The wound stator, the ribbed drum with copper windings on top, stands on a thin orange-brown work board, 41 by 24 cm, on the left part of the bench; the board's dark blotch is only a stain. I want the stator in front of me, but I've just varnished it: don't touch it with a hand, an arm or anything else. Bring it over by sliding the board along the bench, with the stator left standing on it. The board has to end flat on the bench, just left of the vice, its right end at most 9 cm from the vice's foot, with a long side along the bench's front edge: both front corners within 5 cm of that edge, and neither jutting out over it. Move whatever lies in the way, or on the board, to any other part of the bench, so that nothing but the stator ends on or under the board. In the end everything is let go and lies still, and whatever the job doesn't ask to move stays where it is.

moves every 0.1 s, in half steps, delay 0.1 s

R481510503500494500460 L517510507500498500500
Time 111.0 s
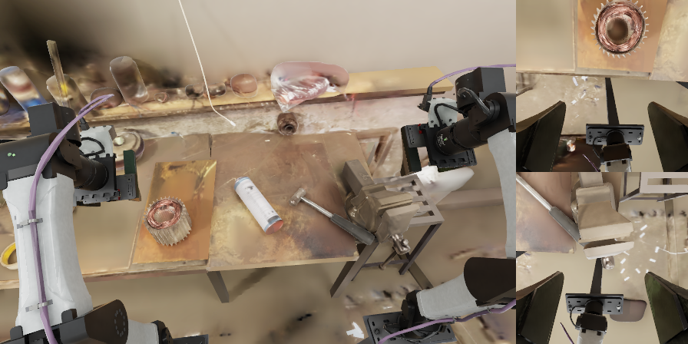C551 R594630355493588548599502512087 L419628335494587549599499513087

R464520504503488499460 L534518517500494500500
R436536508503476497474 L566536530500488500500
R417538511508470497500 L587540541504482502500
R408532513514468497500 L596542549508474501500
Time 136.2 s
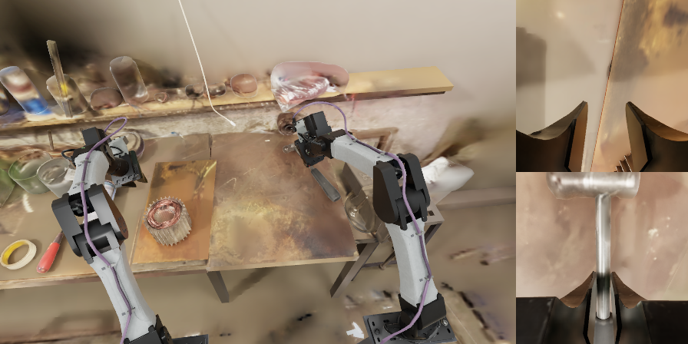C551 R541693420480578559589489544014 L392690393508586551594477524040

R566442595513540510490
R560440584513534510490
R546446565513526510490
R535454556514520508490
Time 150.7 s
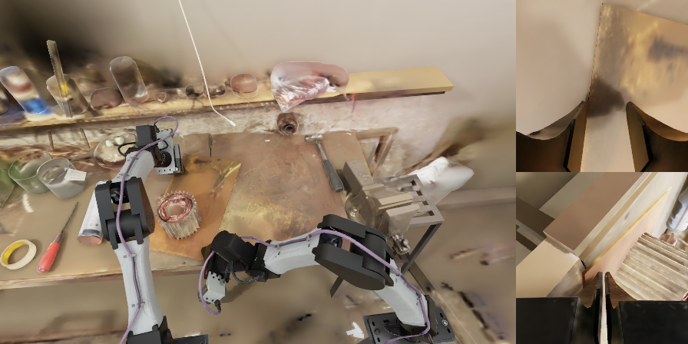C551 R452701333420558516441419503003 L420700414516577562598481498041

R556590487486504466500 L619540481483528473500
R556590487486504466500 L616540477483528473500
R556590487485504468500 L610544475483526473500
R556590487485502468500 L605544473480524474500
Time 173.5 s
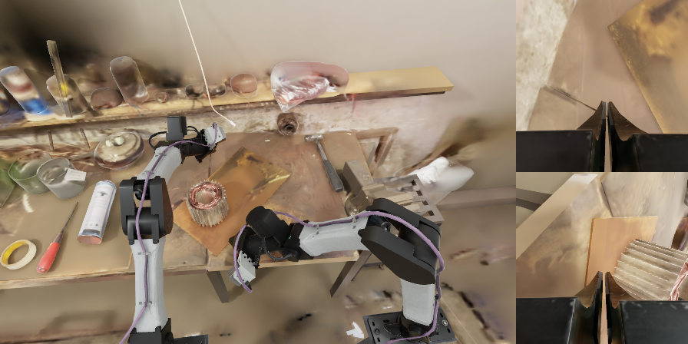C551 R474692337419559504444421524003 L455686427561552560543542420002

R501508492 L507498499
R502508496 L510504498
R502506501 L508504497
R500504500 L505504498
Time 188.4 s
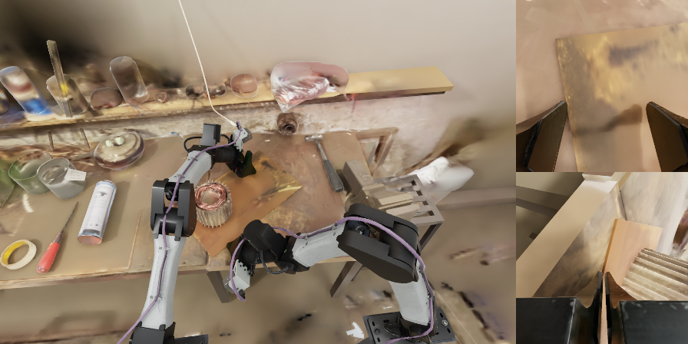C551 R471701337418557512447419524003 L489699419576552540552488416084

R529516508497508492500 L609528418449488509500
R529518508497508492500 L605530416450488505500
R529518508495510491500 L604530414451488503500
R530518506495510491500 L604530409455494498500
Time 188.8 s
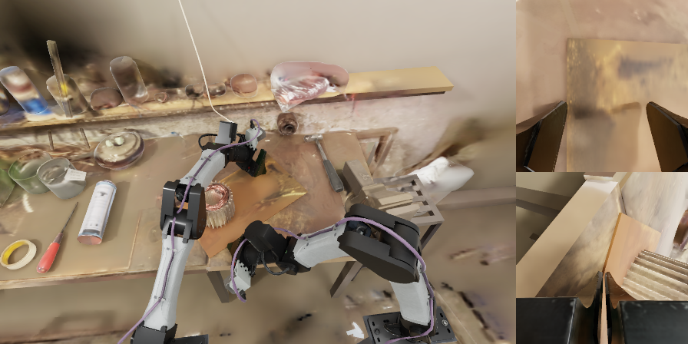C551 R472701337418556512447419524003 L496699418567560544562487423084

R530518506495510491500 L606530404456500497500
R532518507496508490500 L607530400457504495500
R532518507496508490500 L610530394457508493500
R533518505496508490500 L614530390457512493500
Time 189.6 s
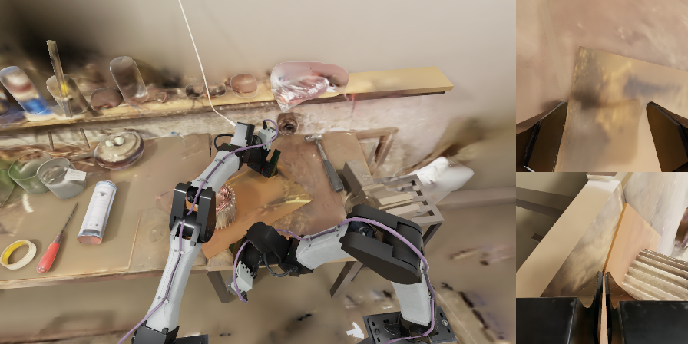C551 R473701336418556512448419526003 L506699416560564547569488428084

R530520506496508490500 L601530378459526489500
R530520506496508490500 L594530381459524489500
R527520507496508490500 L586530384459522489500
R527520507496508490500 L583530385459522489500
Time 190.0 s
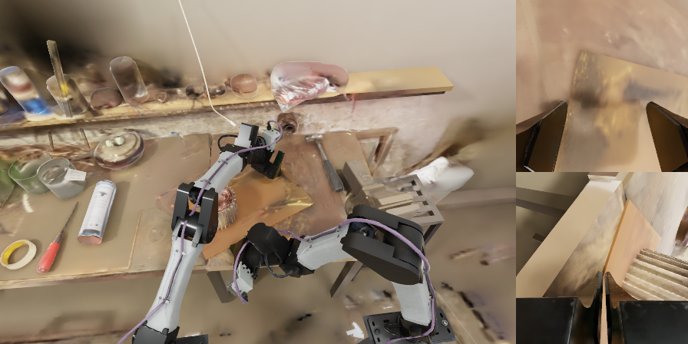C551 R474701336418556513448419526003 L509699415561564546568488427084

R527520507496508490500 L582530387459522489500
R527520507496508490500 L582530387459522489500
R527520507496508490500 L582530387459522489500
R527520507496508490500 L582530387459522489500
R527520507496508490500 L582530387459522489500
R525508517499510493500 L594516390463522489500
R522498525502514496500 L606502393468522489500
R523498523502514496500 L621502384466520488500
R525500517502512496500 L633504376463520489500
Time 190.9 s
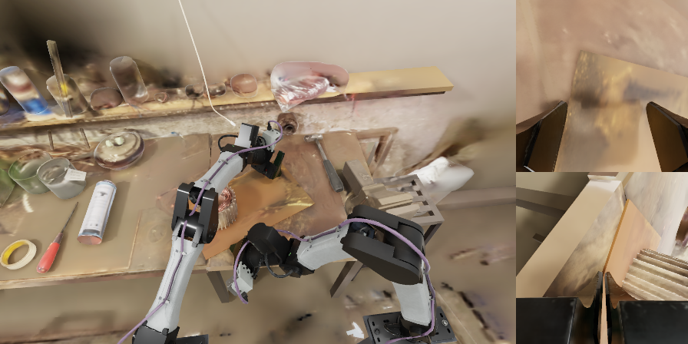C551 R474701336418556513448419527003 L509699415561564546568488427084

R526502515502512494500 L635504370462524488500
R526502515500512494500 L628504367462528488500
R526502515500512494500 L614504368464530487500
R525504517500512496500 L604504372464532487500
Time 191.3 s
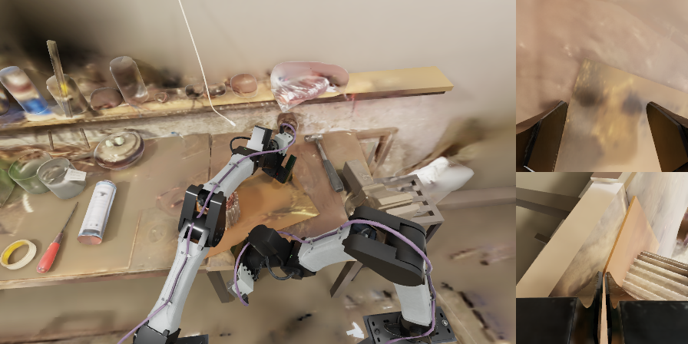C551 R475701334418556513448419528003 L519699409563565543565487425084

R526504515502512496500 L598504372465532490500
R526504515500512496500 L601506364465534490500
R527504514500512494500 L604506357465538492500
R525504513500512494500 L605506353465538492500
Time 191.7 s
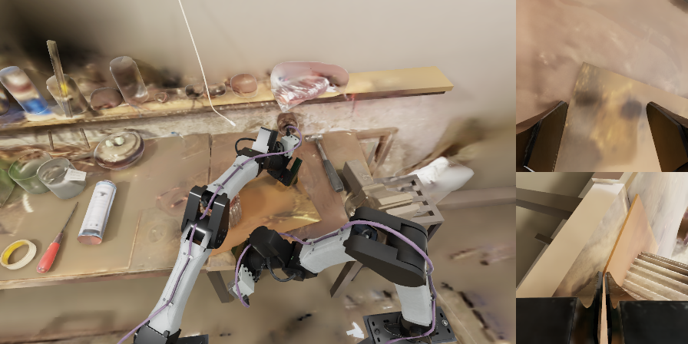C551 R475701334418556514449419528003 L524699406565565539560487421084

R526506511500512494500 L603506348462538493500
R526506511500512496500 L598506346462538493500
R526506511500512496500 L594504344462538493500
R524506510500512494500 L588506342461538494500
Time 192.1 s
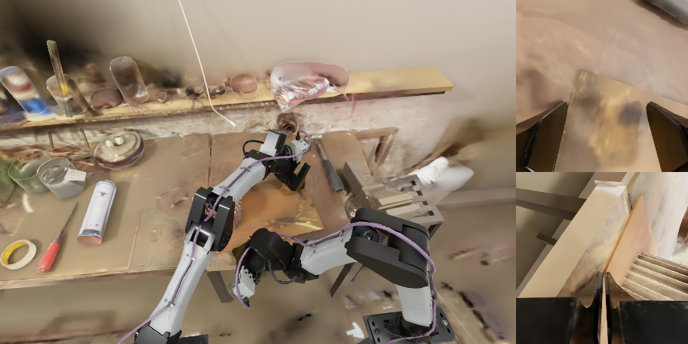C551 R476701333418556514449419529003 L531699401568565533553487416084

R525508508499512493500 L586506339460536496500
R523506507499512493500 L585506334460536496500
R525508508498512495500 L582506331460536498500
R523506507500512496500 L580504330458536497500
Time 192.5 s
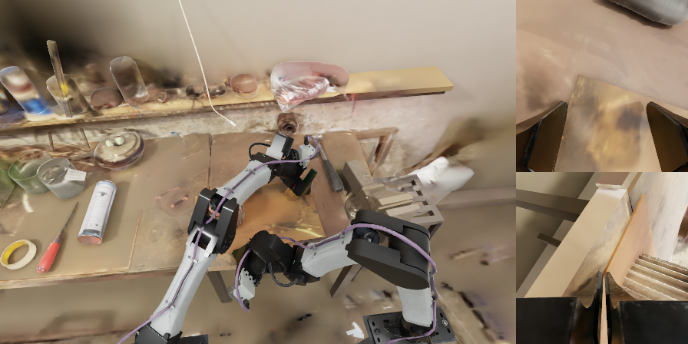C551 R476701331418556515450419529003 L536699395570565528546488412084

R523506507500512496500 L571504337458534497500
R524508510499512493500 L564506343457532499500
R524508515499512493500 L553504355457526499500
R523508516499510493500 L545504367459522500500
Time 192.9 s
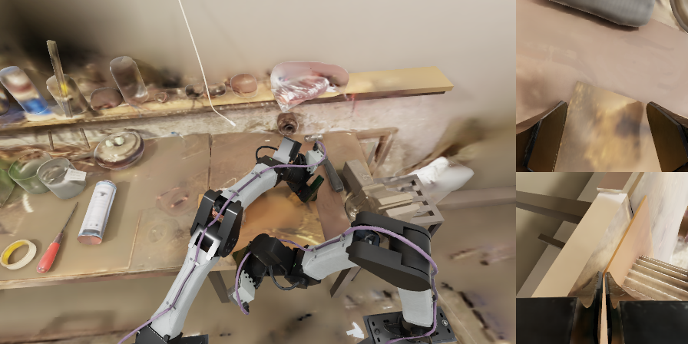C551 R476701330418555515450418530003 L541699389572566523540488409084

R523508516500510494500 L540504374459520500500
R523508516500510494500 L538504375459520500500
R523508516500510494500 L538506375459520500500
R523508516499510493500 L538506375459520500500
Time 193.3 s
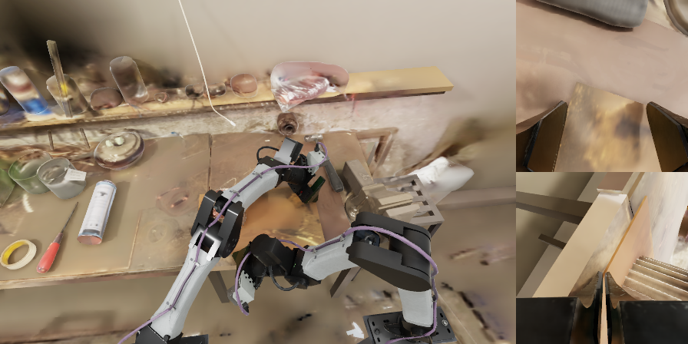C551 R476701330418555516451419530003 L542699388572566522539488409084

R522508516500510494500 L538506375459520500500
R518508514500508494500 L538504375459520500500
R517506516500508494500 L537506377459520500500
R517508516500508494500 L537504377459520500500
R502494494500500500500 L540500374461518499500
R488480473498492506500 L542496370466518499500
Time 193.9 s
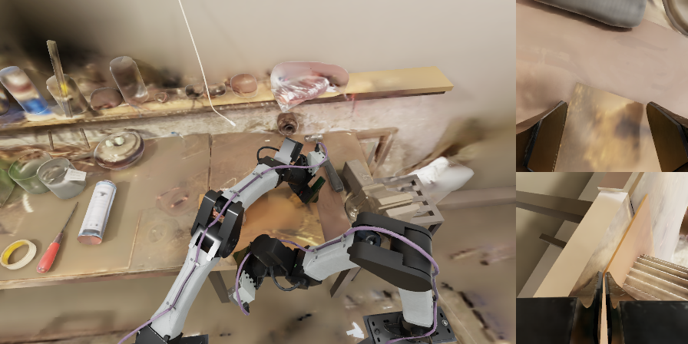C551 R477701330418556516451419531003 L542699388572565522538488409084

R478450475504492517500 L544492369468516498500
R468422484511494526500 L544486375470514498500
R478402486512494527500 L540486389470512498500
R484380491514496530500 L533486406470512498500
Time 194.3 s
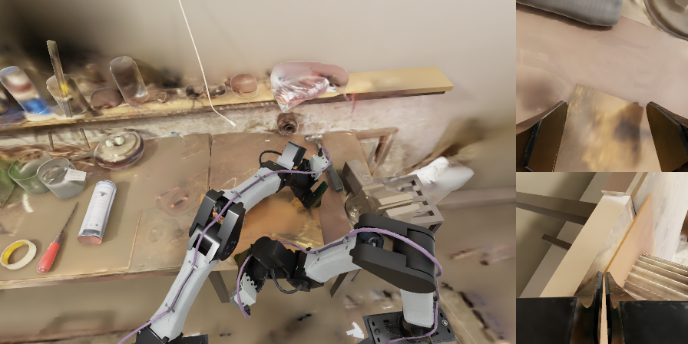C551 R478701328419556516450419531003 L544699383573565520536487408084

R510364496504508528500 L520474441482506497500
R530356500495522526500 L512460471493500497500
R556360500484538523500 L519428497507500490500
R574374501476548520500 L523394523518498484500
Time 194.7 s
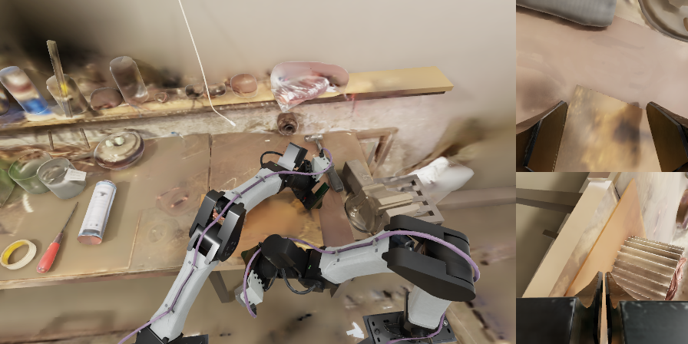C551 R485690327419555521455419537003 L544699382573565519536487408084

R583388505471556518500 L515362521513494486500
R587398511468562519500 L505332519508488491500
R591406517468564519500 L490294518506480492500
R592410519468566519500 L471284512502472494500
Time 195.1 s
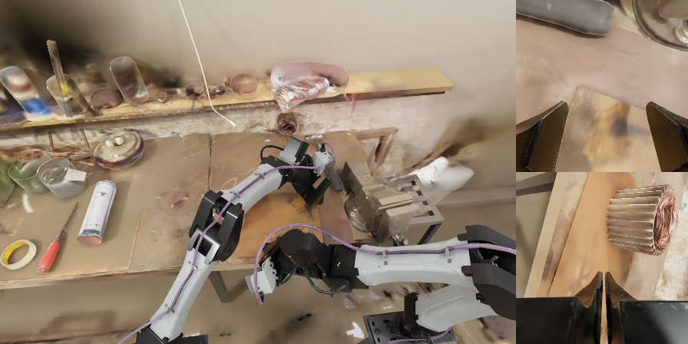C551 R501677327425556535472425560003 L545690383573565520537486408084

R584408522468566524500 L437302491497464497460
R575400527470568529500 L407316474494460500460
R568392533474570535500 L375340458494456498466
R570388536476570536500 L359332458504454491489
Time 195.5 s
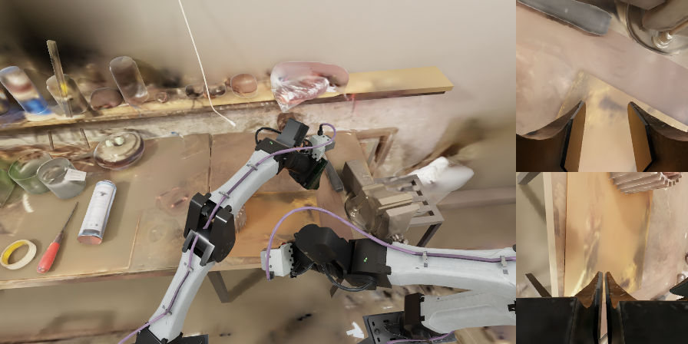C551 R517671328439563548496437578003 L538675379567570523549481415042

R572390535476570536500 L355330458514452487494
R575390534476570536500 L368324473525452482500
R579392533478570536500 L379330479530454480500
R586394532479568535500 L379342477530456480500
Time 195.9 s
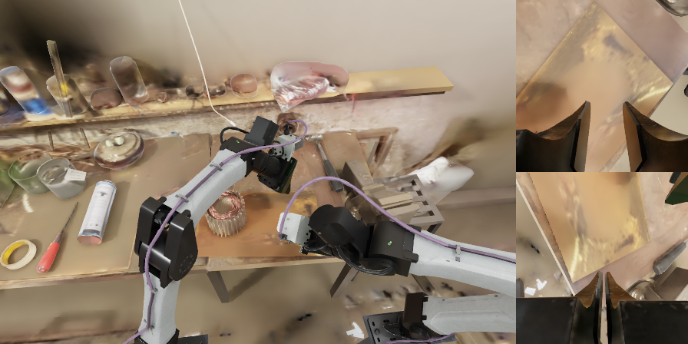C551 R531662333454567558530451581003 L514665368558576530566477429034

R592400534479568535500 L375358471527454481500
R596404536478566532500 L371368467527454483500
R596414536478564532500 L368384464526454485500
R591420532477560534500 L366398458525456487500
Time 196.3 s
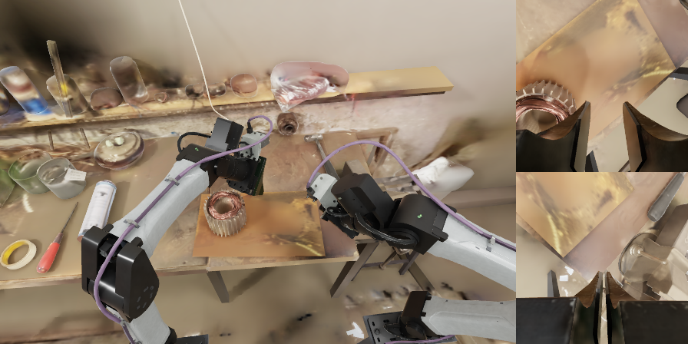C551 R549652339474573564565465567003 L494656360552575541579476443034

R584432531477556534500 L364424451522456490500
R579440533477552534500 L364444447521456491500
R584446542478550532500 L365464443518458493500
R592446550478548532500 L367474444520458493500
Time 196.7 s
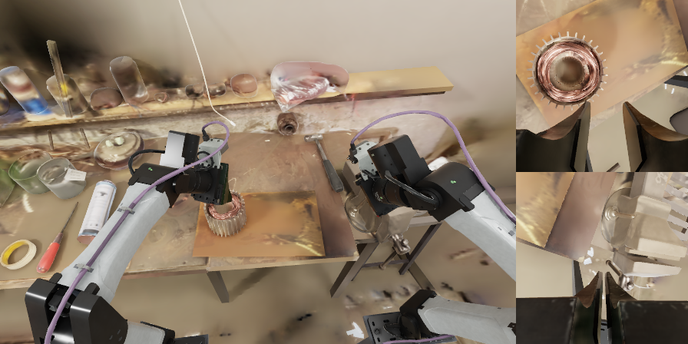C551 R569646345492580559589480540003 L472654352543574552589475462034

R599444555480548531500 L373480446520462493500
R599444559483546530500 L380484445522468494500
R552454541494524524500 L404506460524476495500
R510462524503504519500 L426530469525484498500
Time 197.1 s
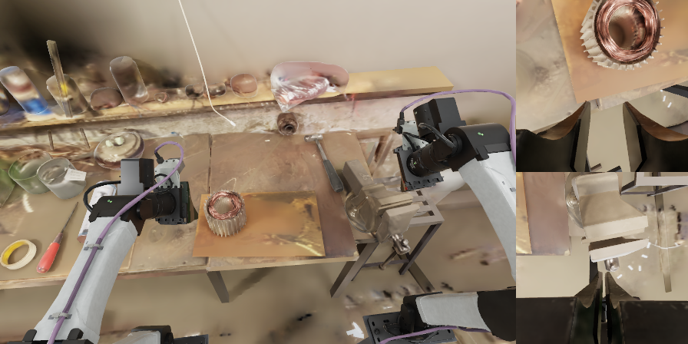C551 R590642352504589546599492507003 L449661341530575558595473485034

R478468510511488515500 L469552496526492500500
R478462517517488511500 L494556526532496502500
R481460525519490510500 L509554551540500504500
R482460527522490509500 L512552568543500505500
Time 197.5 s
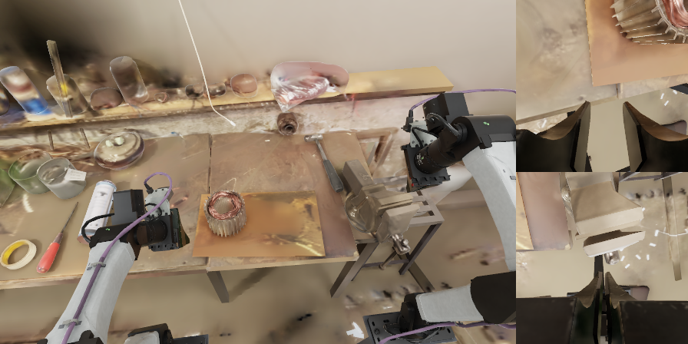C551 R591642351501591541600497504003 L443681333528579554595470494034

R487466525519492506500 L506514572542498505500
R490478519516492504500 L498472571542496505500
R495482517513494501500 L489436571543494505500
R498486514511496500500 L490434561539494506500
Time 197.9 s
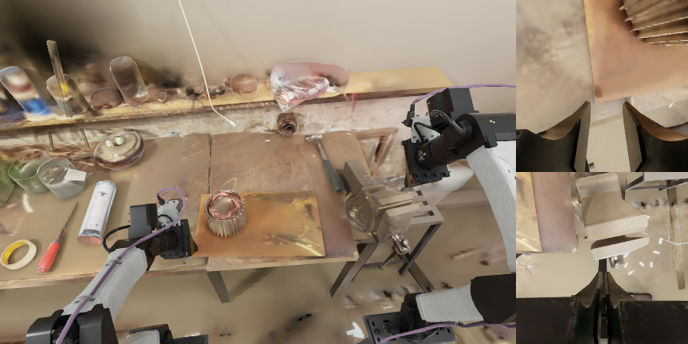C551 R589639353497590544600500507003 L446693335530578556595470491034

R500488511509498499500 L492438549533494505500
R502492505 L493442543531494504500
R501496503 L494444539529496504500
L495452533524498504500
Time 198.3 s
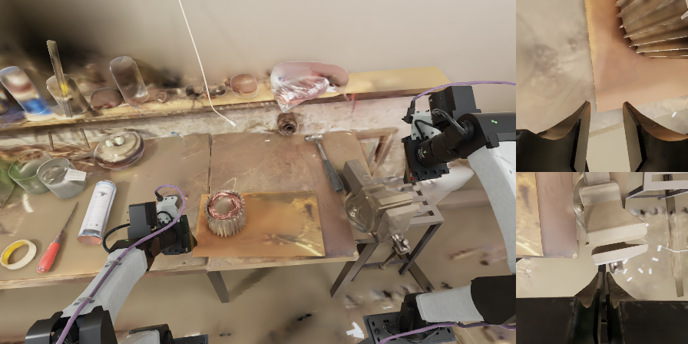C551 R589638355496588548600500508003 L445690338528574561595472491034

L498468521516500503500
L499484513508500501500
L500490506
L500492504
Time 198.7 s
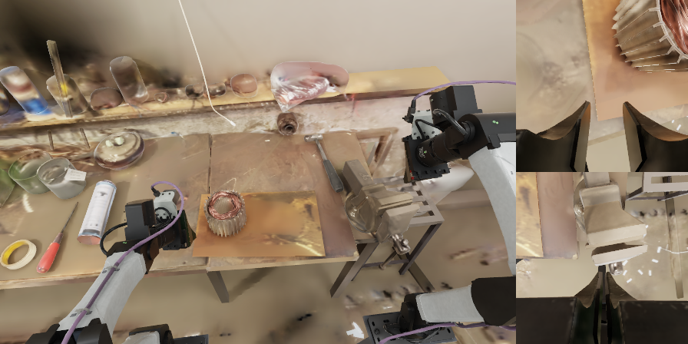C551 R589638355496587549600500508003 L445686341527569567596473489034

L499494502
L499494502
L499496502
hold
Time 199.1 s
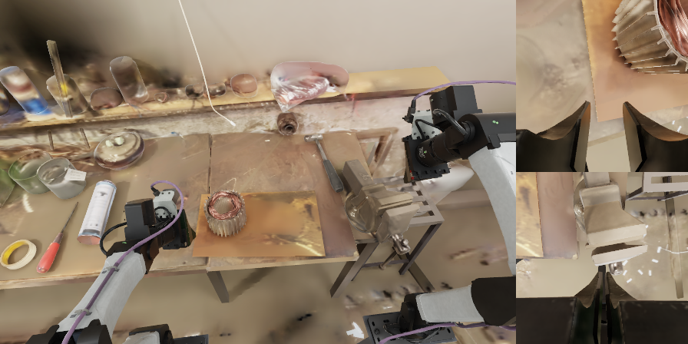C551 R589638355496587549600500508003 L445685342526568568596474489034

hold
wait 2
L503524499
L506546502498504499500
L507566503
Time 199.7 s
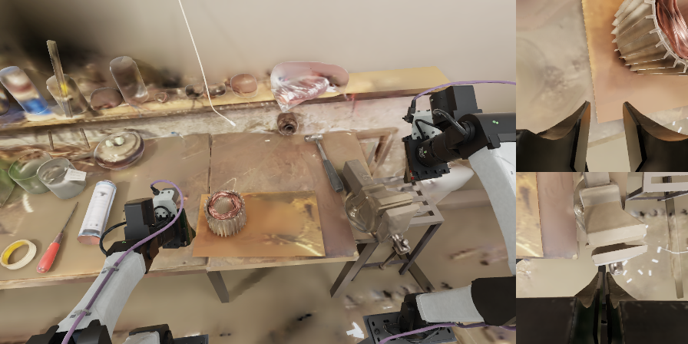C551 R589638355496587549600500508003 L444684343526567569596474489034

L510590496494506500500
L512582488492506499500
L510562491496504498500
L509548495
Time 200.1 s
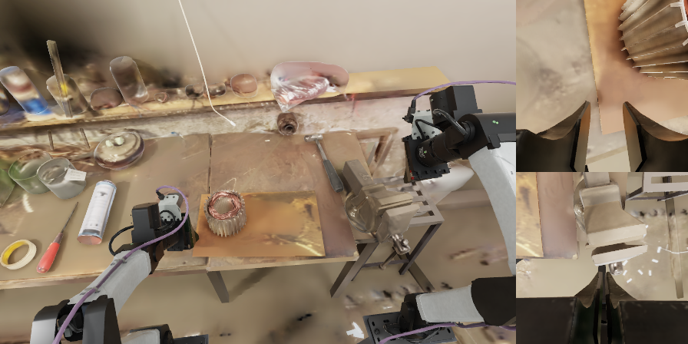C551 R589638355496587549600500508003 L445693343527568568596474488034

L509548493
L508552482492502499500
L507550473487502499500
L505546467485502500500
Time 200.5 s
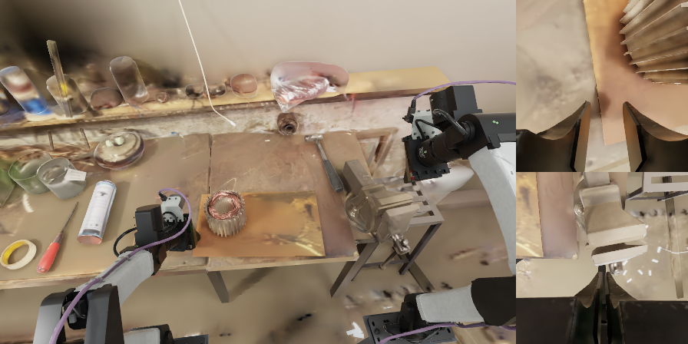C551 R589638355496587549600500508003 L445696345527567569596474487034

L505548463483502499500
L505546463483500499500
L504546465483500499500
L504544465485500500500
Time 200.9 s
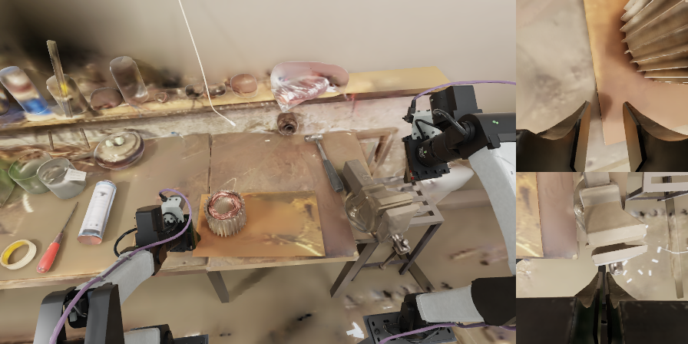C551 R589638355496587549600500508003 L446696345527567569596474487034

L503544467485500500500
L505542467485500500500
L505540467486502498500
L503534473487502499500
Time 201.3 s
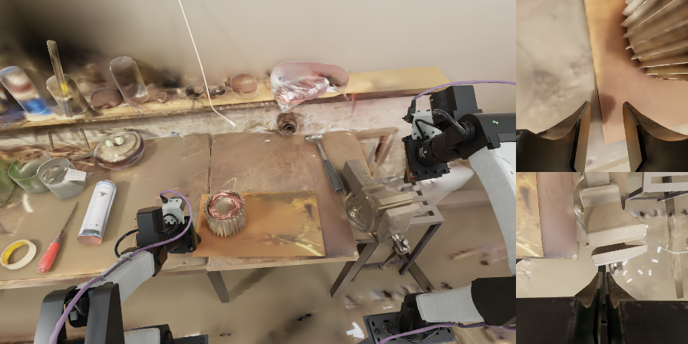C551 R589638355496587549600500508003 L446698343527569567596474488034

L500500500500500500500
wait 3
L509516480490502498500
L514532461481502494500
L525534456479504493500
L535536452477504493500
L544532453477508488500
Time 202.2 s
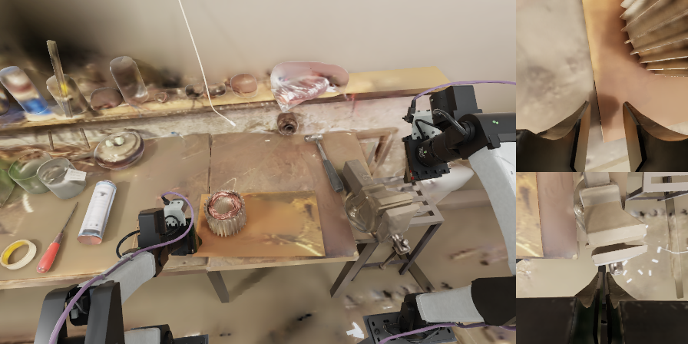C551 R589638355496587549600500508003 L447699342528569566596474487034

L545526454479510483500
L549524456480512481500
L561520454481514479500
L573520457481514479500
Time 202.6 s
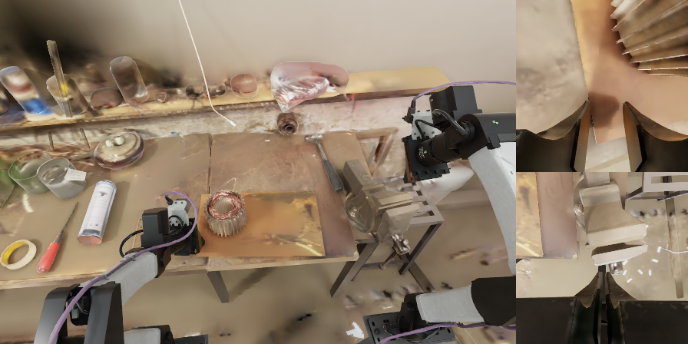C551 R589638355496587549600500508003 L449699342529569566595474486034

L583520459483514480500
L589518459483516478500
L591516460484514476500
L581516463484514476500
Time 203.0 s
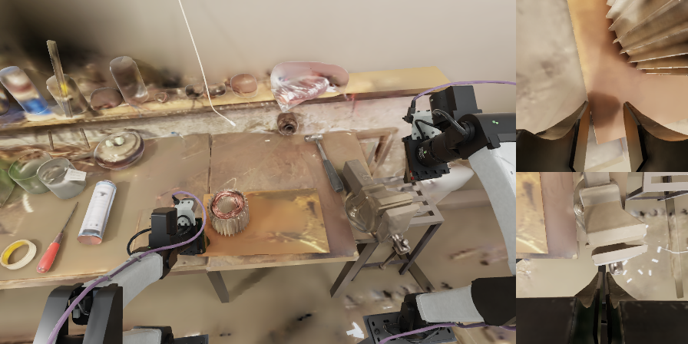C551 R589638355496587549600500508003 L453699343528570566596476485035

L574514464484512476500
L560514465483512478500
L553516466485512479500
L537518470485508485500
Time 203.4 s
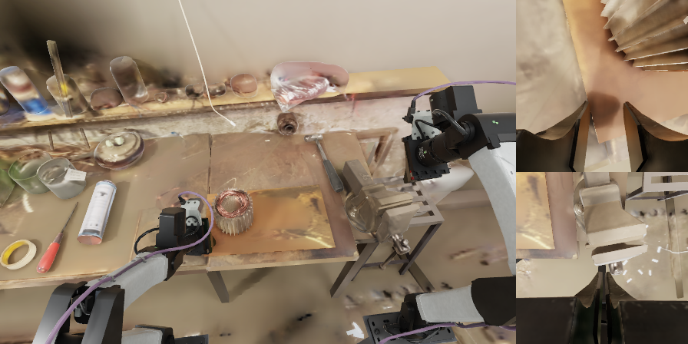C551 R589638355496587549600500508003 L457699342528570566596475486035

L522520473487504490500
L510518481489500495500
L498516488494496500500
L499516487494498500500
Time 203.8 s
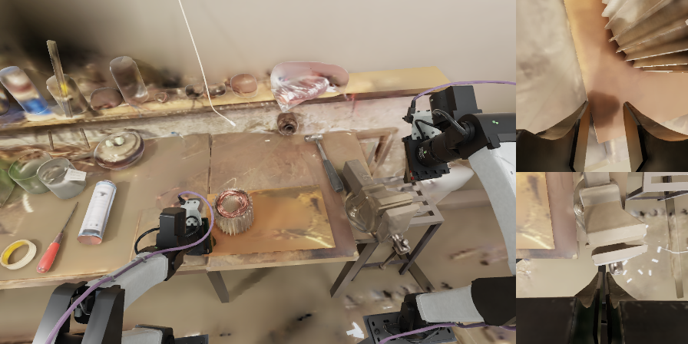C551 R589638355496587549600500508003 L457699342528570566596474487035

L501516487494498500500
L501516487494500500500
L501516487494500500500
L501516487494500500500
L501516487494500500500
L501516487494500500500
L501516487494500500500
R501500498500500500540 L494498498500498500500
R501500498500500500540 L486480507506498500500
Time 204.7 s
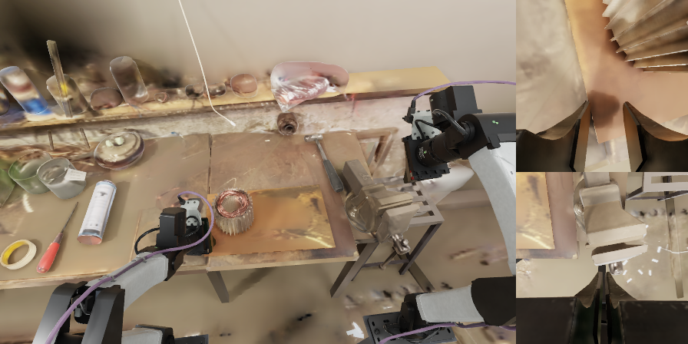C551 R589638355496587549600500508011 L457699342528570566596474487035

R500500500500500500540 L476458496504498500500
R500498500500500500540 L468434484503500499500
R500498500500500500539 L451404473498500504540
R500498500500500500520 L445386466496500509540
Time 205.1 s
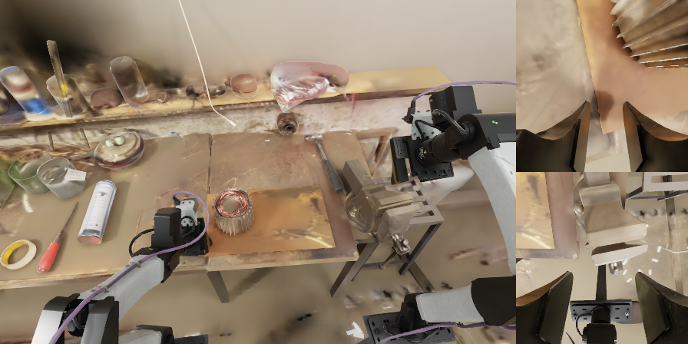C551 R589638355496587548600500508076 L454695341526570567596474490042

L433388459491500516537
L424402444483500519513
L415420434476496525508
L415422429473496528500
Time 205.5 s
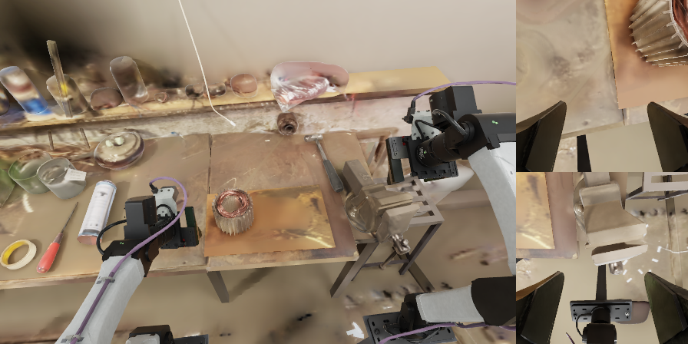C551 R589638355496587548600500508087 L442678338517571568598481495086

L413420429476494531500
L407414428477492534500
L432440441482496527500
L463464454486500518500
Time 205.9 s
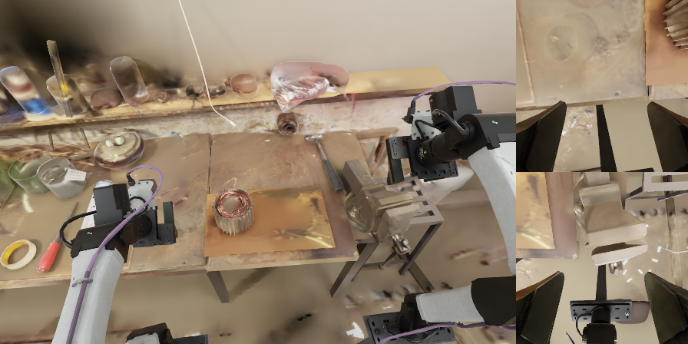C551 R589638355496587548600500508087 L429666332503579562600494502086

L487488464490504509500
L491488475493502506500
L491484485500502506500
L489480489
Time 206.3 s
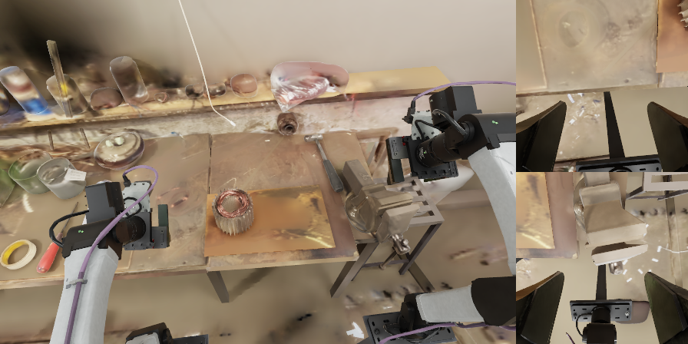C551 R589638354496588548600500508087 L427665328501582557600497501086

L491480492
L493482497
L498488499
L500496500
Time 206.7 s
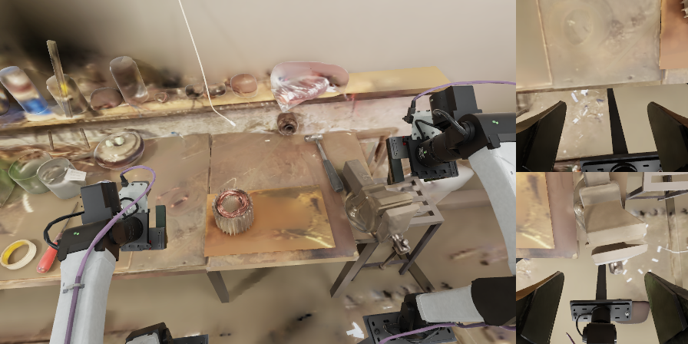C551 R589638354496587548600500508087 L426663327500582557600500501086

hold
hold
hold
hold
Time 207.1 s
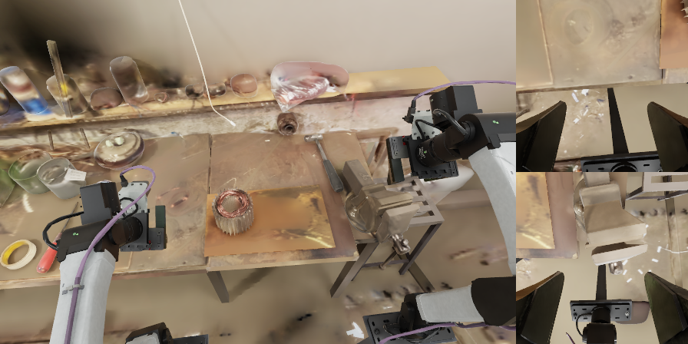C551 R589638354496587548600500508087 L426663327500582557600500501086

hold
hold
hold
hold
